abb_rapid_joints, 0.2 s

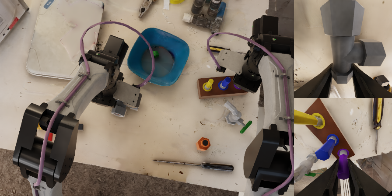R joints 2 136 119 -73 0 -71, 463 -214 73, 1 -1 -100, 95 -30 1, 19. L joints -11 120 81 -54 -1 84, 364 164 26, -4 2 -100, -100 9 4, 40. Camera 142 12 990, 23 4 -97, 17 -99 0
T_ROB_R: MoveAbsJ [1.9,136.2,119.4,-72.9,0.3,-70.6], vmax, fine, tool0;
T_ROB_R: g_MoveTo 18.7;
T_ROB_L: MoveAbsJ [-10.8,119.5,80.9,-53.6,-0.6,84.5], vmax, fine, tool0;
T_ROB_L: g_MoveTo 40.3;

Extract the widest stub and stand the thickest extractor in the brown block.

T_ROB_R: MoveAbsJ [1.9,135.9,124.2,-78.1,0.3,-70.6], vmax, fine, tool0;
T_ROB_R: g_MoveTo 0.0;
T_ROB_L: MoveAbsJ [-9.5,116.0,84.6,-60.1,2.7,83.1], vmax, fine, tool0;
T_ROB_L: g_MoveTo 0.0;
